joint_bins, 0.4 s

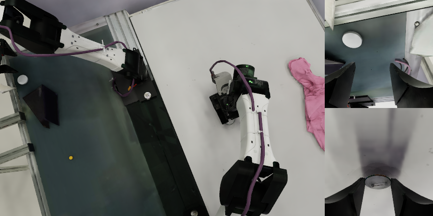R joints 58 132 108 -65 -1 -35, 243 36 25, 0 3 -100, 100 4 0, 43. L joints 156 138 129 -76 -1 -12, -410 495 67, -6 3 -100, 21 98 2, 59. Camera -28 -3 814, 8 19 -98, 93 -37 0

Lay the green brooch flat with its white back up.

128 129 130 126 128 128 93 128 128 129 128 128 130 173
